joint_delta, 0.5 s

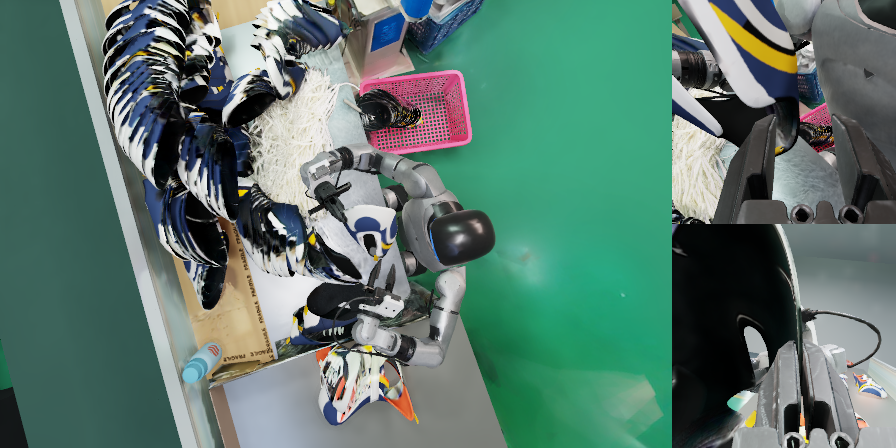R joints -45 -44 -4 7 83 25 77, 237 -101 376, -25 81 52, 97 20 16, 3. L joints -88 73 -62 -4 -86 4 -88, 166 40 308, -55 -81 -21, -78 59 -23, 32. Camera 263 -59 1322, -1 -4 -100, -96 28 0

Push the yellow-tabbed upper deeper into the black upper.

R500508499499519510490497 L510501500458491494535499
